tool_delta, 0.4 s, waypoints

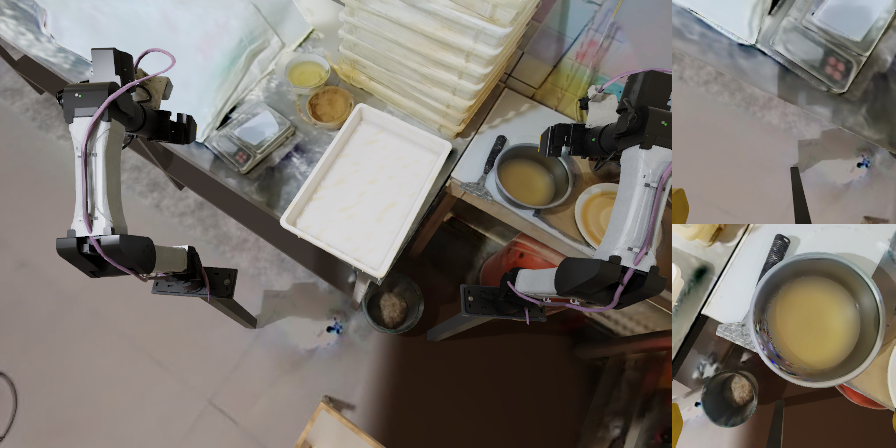R 504 689 464, 4 88 48, 100 -1 -8, 94. L -365 708 514, 6 90 44, 99 -1 -12, 92. Camera 1003, 1 92 38, 100 -1 0

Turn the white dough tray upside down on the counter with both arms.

L428606546481493516492
